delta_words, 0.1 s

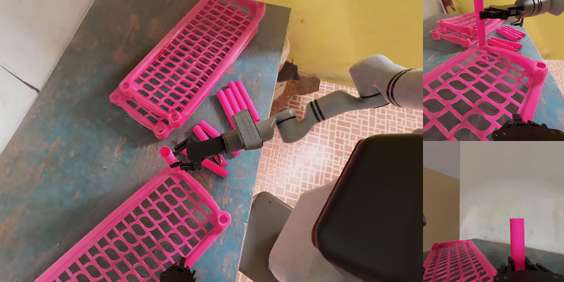R -99 574 151, -95 0 -31, -31 0 95, 22. L -80 688 -103, 14 70 70, 98 0 -20, 0. Camera 743, 0 94 33, 100 0 0

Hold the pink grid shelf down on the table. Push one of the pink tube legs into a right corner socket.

R down 4 tipaway 0 close 22 L down 4 near 2 tipnear 1
